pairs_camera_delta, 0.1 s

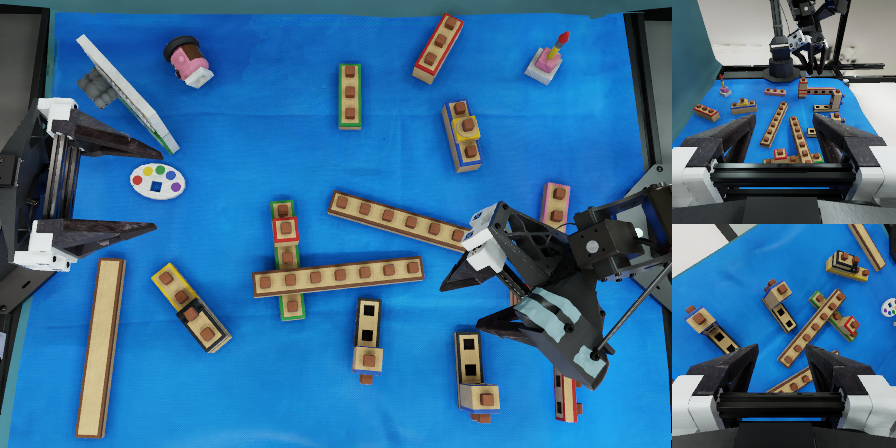R 137 81 587, -58 41 70, -69 -70 -16, 52. L -180 -32 532, 100 4 6, -2 97 -23, 63. Camera 770, 1 -23 -97

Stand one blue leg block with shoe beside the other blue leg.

R: position x=+2 y=+23 z=-2 rotation rx=+2.9 ry=+3.1 rz=-9.0 grip=-1 | L: position x=+0 y=+0 z=+0
